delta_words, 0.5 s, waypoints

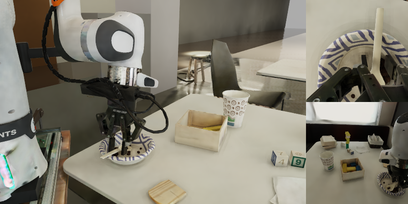R -94 344 578, -10 97 -23, -93 -1 36, 35. Camera 376, 0 34 94, 100 0 0

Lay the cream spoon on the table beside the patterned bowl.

R up 1 away 1 tipaway 0 close 3
